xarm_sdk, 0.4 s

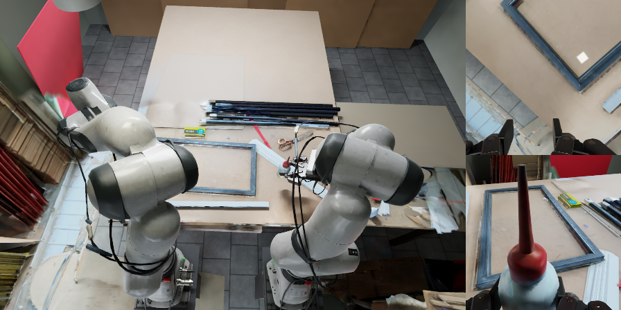R 396 -235 130, 30 84 -44, 94 -34 0, 53. L 424 475 240, 0 1 -100, -71 -70 -1, 45. Camera -136 9 1169, 50 -1 -87, 2 -100 3
right.set_servo_cartesian([395.8, -234.8, 130.1, -179.4, -63.6, 69.6])
right.set_gripper_position(504)
left.set_servo_cartesian([424.2, 475.1, 240.1, -179.5, 0.6, -45.5])
left.set_gripper_position(433)

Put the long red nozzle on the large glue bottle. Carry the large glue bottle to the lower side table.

right.set_servo_cartesian([370.8, -294.1, 131.0, -180.2, -64.0, 66.8])
right.set_gripper_position(125)
left.set_servo_cartesian([424.3, 475.1, 240.2, -179.6, 0.5, -45.5])
